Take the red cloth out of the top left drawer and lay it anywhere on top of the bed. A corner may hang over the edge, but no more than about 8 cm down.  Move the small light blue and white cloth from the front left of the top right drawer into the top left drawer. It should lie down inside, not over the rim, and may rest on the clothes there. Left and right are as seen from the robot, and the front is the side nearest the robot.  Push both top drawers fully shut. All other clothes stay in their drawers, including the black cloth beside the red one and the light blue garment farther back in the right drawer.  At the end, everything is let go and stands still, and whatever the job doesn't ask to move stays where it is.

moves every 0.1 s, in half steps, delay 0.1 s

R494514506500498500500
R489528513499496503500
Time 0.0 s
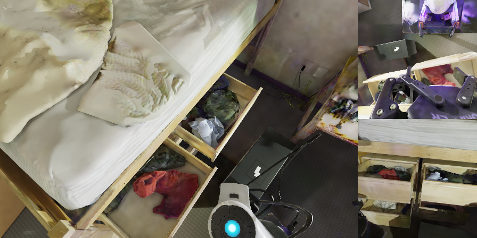C561 R541674257527596505423525442088e602617165

R470566533498490505493
R456598548498486508493
R443630562495482512489
R437648568494478513494
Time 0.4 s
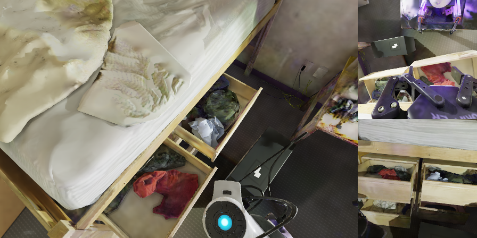C561 R537683262525597507424524439080e600616168

R432656571492478514490
R429656570490476515494
R427654569490476515490
R427652569493476516494
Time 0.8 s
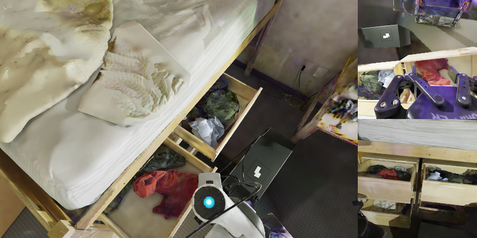C561 R528705273519598507430518431067e593612180

R426652572493476516490
R426654572493476516493
R424654573492478514489
R423654576492478514494
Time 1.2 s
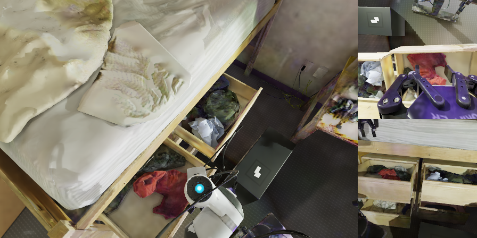C561 R518729283511599506437512423055e582611197

R419650580492478514490
R418650586493476516494
R420646587495476515488
R426642584495478515494
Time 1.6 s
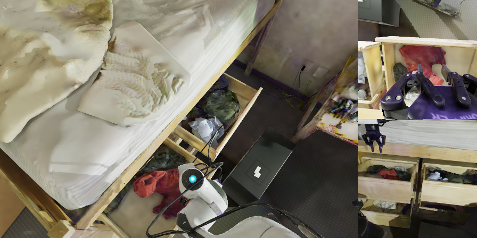C561 R509751292503600504445505416043e568616217

R431642581496484509495
R433642577497490506500
R438636565498494505500
R442628556500496504500
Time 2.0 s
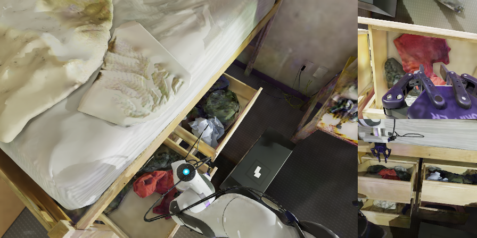C561 R501772301500600502451501413037e557627234

R452600546
R462572538
R471536530
R477512524
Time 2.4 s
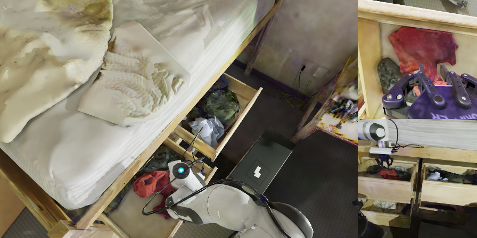C561 R496788305499600500451500413037e550639244

R482498517
R487492514
R490494510
R492494509
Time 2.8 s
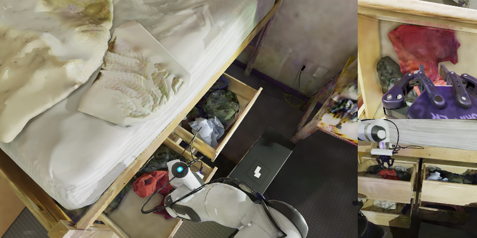C561 R495789306498600501451500413037e549641245

R492496507
R496498505
hold
hold
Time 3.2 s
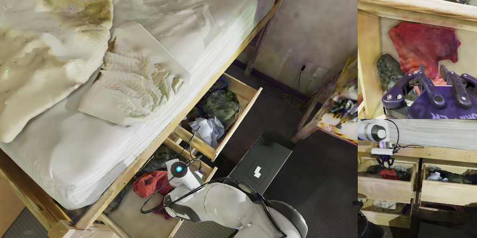C561 R493788307498600502453500412037e549641245

hold
hold
hold
hold
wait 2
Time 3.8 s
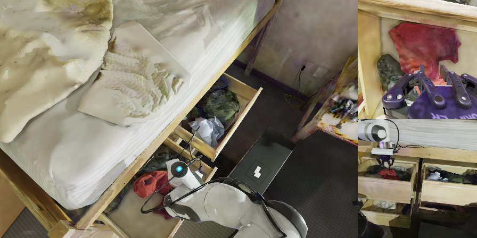C561 R494789307498600502453500412037e548641246

hold
R498514504
R497526506
R495554512500498500500
R493576516
R492584518500496500500
R490584519
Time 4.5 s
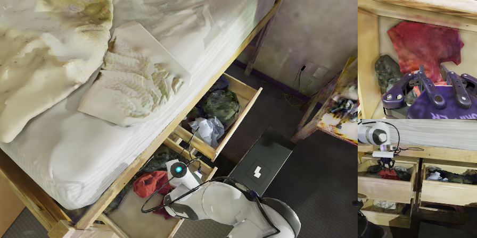C561 R493795308498600501453500412037e547645248

R491572517
R490560515
R493552511
R492548509
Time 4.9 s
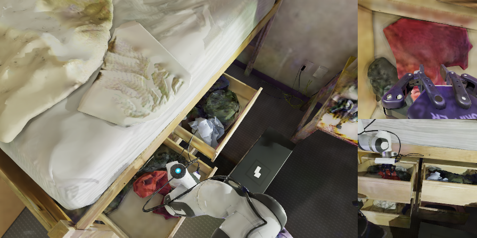C561 R493806309498600501454500411037e544654252

R493542508
R494538506
R496524505
R496514505
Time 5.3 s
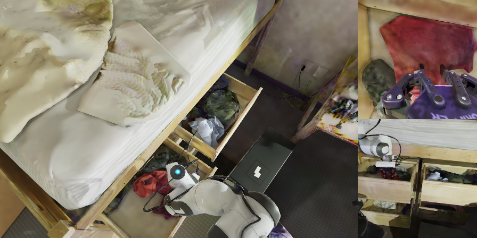C561 R493812310498600501454500411037e542659254

R496506505
R496504505
R497504502500500500463
R497506502500500500463
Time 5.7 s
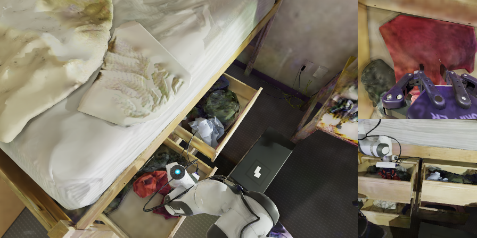C561 R492813310498600501454500411036e542660254

R498506501500500500466
R501506497500500500476
R502508496500500500486
R502508496500500500490
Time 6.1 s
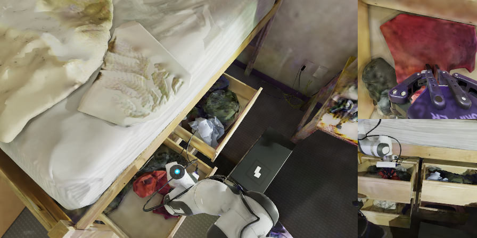C561 R492813311498600502455501411010e542660254

R502506496499500498490
R502506496499500498490
R502506496
R502506496
R502506496
R502506496
R502506496
R502506496
R502506496
R502506496
R502506496
R504506495
R504506495
R504506495
R501490497
R499474498
R494438501
R489406504
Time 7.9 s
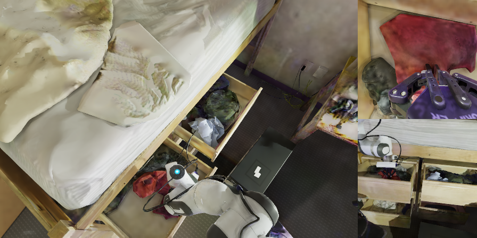C561 R491812311498600502455501411010e542659254

R487366501
R485338495497504499490
R487320482500512504491
R492310470503520510491
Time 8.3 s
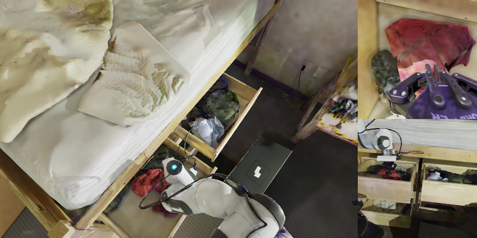C561 R488799315498600503456502410009e544652251

R498300453502528512491
R505294440502532512491
R508288433502534512491
R509286431502534512491
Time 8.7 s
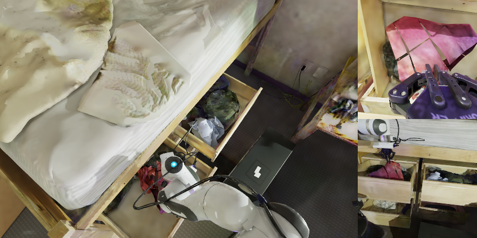C561 R483775314492599509447503415010e550637242

R510286428502534512491
R511288430503534514491
R513308433502530512491
R515328437501528513491
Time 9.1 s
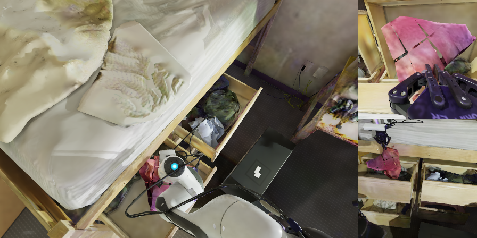C561 R480746310487598515436503423010e558623227

R517372444499522510491
R519406452498518508491
R519444461498514504491
R518468467497510502491
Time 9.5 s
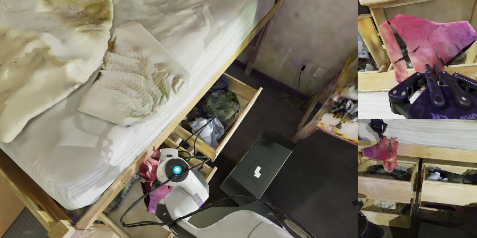C561 R480728306484597518430502428010e565616217

R515480471497508502491
R515482473497508502491
R514480476497506502491
R512478477497506502491
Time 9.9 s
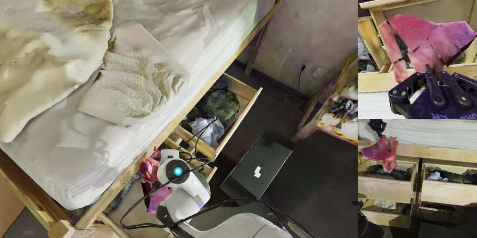C561 R481728305484597518429501430010e566616216

R511478480497504502491
R508482482
R505488488
R502498495
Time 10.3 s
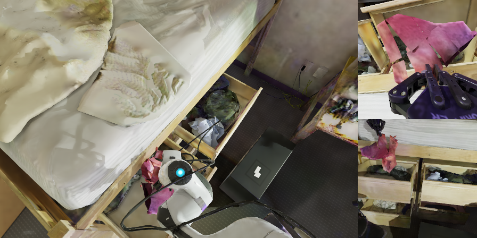C561 R482725303483597517428500431010e568615213

R499504498
R499506503
R498506504
R497504506
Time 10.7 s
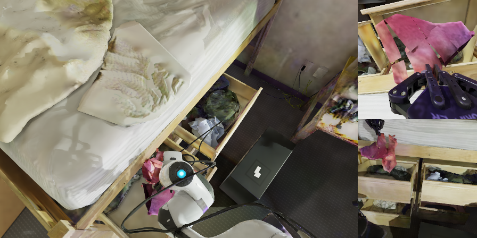C561 R483725301483597517427499431010e569614212

R497504506
R497504506
R497504506
R497502506
R497502506
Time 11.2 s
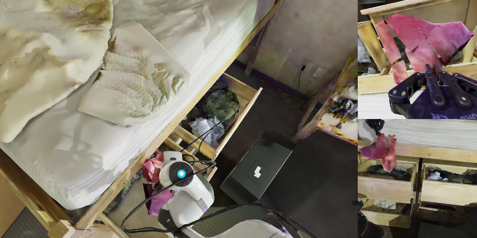C561 R483725301483597517427499431010e569614212

R495500507
R495498507
R495498507
R497498506
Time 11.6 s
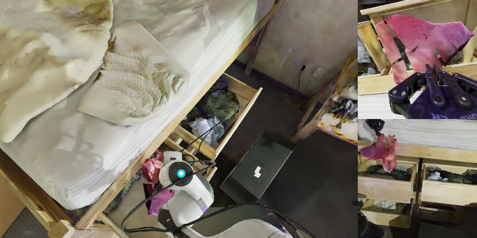C561 R482725301483597517427499431010e569614213

R498498504
hold
hold
hold
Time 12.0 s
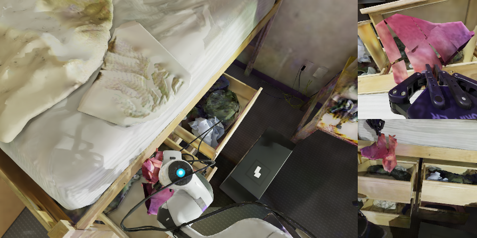C561 R482725302483597517427499431010e568614213

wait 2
R501482497503500501491
R501464497504500502491
R501414490508498507491
R505368484510498510491
R509326472511498512491
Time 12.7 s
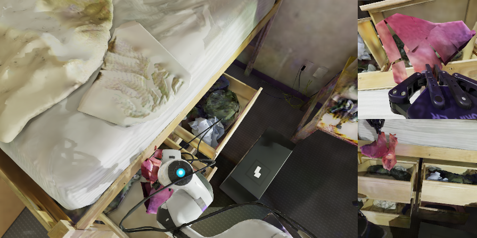C561 R480720303481596519428499431010e570614211

R514304464511496512491
R518296460513496511491
R517300458513494511491
R516306459513494511491
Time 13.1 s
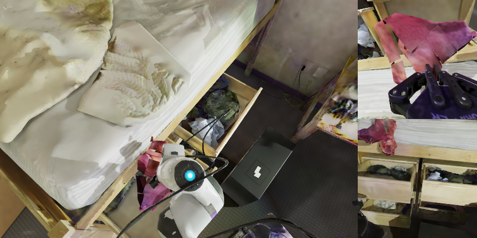C561 R480692301474593526428499431010e579611200

R512310461511494512491
R510314465511494512491
R508314466511494512491
R506316469512494514491
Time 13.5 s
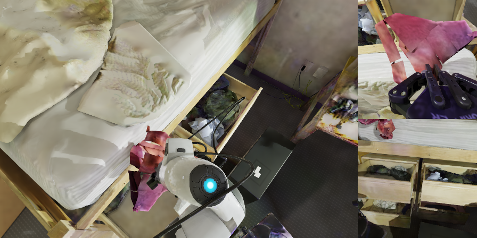C561 R481663297468589533429500430009e587610190

R502316471512494514491
R495326475511494512491
R491336480511494512491
R481354488510494513491
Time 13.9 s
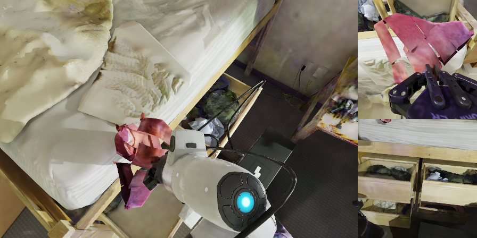C561 R481634293460583539430500429009e590611185

R475368496510494513491
R466384505509494511491
R458396515510492510491
R435408532510492513491
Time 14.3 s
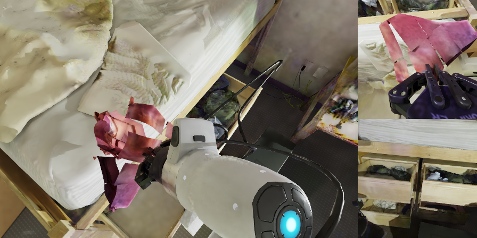C561 R479613292453577544431500427009e589611186

R418414546510490513491
R393436570511488515491
R372452586514488517491
R351484606515488519491
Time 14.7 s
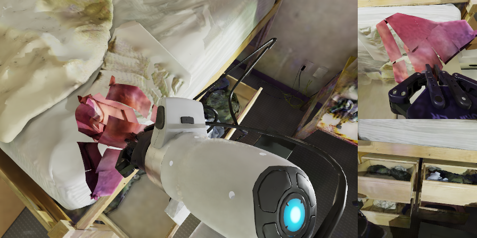C561 R469601297447571547434500425009e583610193

R338508615515488519491
R336526621515486519491
R341532620516486521491
R368546612513488515491
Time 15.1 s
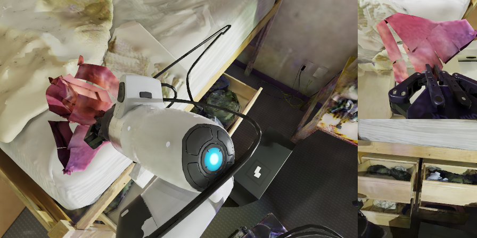C561 R451603310440564548437500422009e572612206

R393556602510490510491
R429572586504492502491
R458584577500494496491
R489592573497496490491
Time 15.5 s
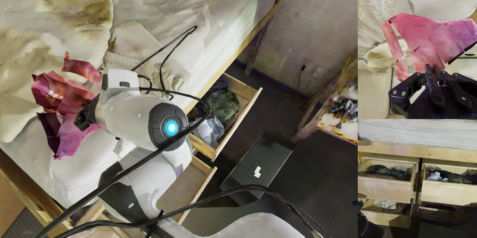C561 R435616327435559547441499420009e560619220

R511598572496498489491
R529596571494500490491
R539596570494500490491
R552594572494502490491
